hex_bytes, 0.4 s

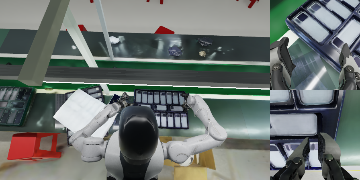R 509 1234 303, 1 100 0, 100 -1 -6, 13. L -27 1175 361, 69 49 53, 64 -7 -77, 79. Camera 1323, 1 93 37, 100 -1 0

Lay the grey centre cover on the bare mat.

7FE50A8088007F57FBE2F800800800800800800567
